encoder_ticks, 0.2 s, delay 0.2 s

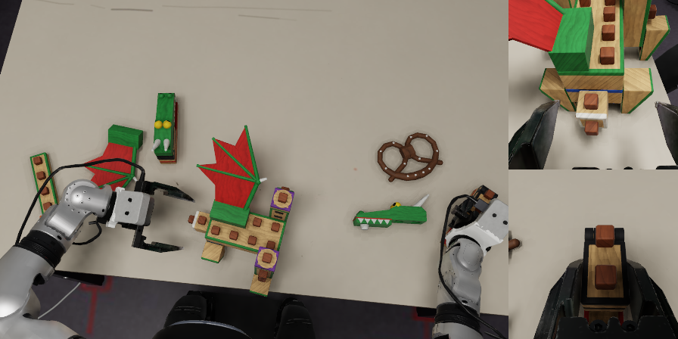R joints -25 -59 22 34 79 6 -14, 344 -424 39, 74 -45 -49, -53 -85 -2, 31. L joints -56 76 -66 11 -56 -20 -68, 250 105 101, -5 -89 -46, -99 11 -10, 77. Camera 99 -30 919, 30 3 -95, 9 -100 0
1762,1371,2303,2435,2946,2112,1889,31,1415,2917,1300,2169,1414,1815,1275,77

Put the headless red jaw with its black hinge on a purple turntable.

1797,1270,2266,2291,2989,2166,1920,0,1415,2917,1300,2169,1414,1815,1275,77
